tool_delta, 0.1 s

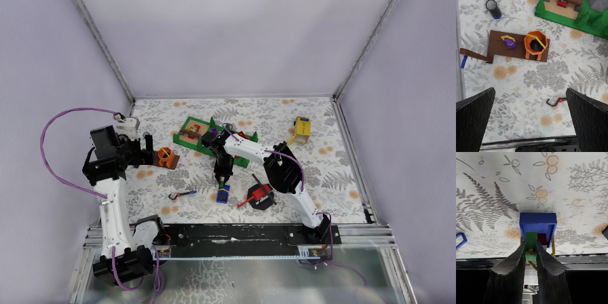R -40 913 388, -4 99 -13, 98 2 -18, 14. L -328 702 414, 6 65 76, 100 0 -8, 88. Camera 965, -2 86 51, 100 2 0

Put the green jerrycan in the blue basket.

R495506500497498501486 L500500500500500500501
